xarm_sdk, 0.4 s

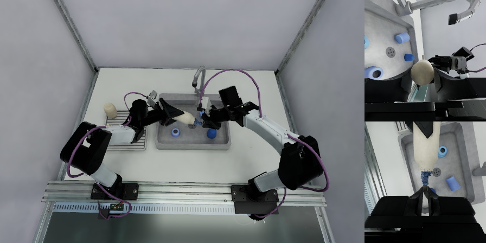R 275 -84 145, 17 72 -67, 97 -23 1, 11. L 309 30 170, 51 -84 -17, -7 -24 97, 52. Camera -169 15 931, 50 0 -86, 1 -100 1
right.set_servo_cartesian([275.1, -83.6, 145.4, 179.5, -47.6, 77.0])
right.set_gripper_position(105)
left.set_servo_cartesian([309.4, 30.3, 169.8, 100.3, -10.6, 29.4])
left.set_gripper_position(484)

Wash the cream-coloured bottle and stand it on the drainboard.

right.set_servo_cartesian([281.8, -78.0, 150.3, 178.8, -48.1, 78.0])
right.set_gripper_position(0)
left.set_servo_cartesian([309.5, 29.9, 170.2, 100.3, -10.7, 29.3])
left.set_gripper_position(97)
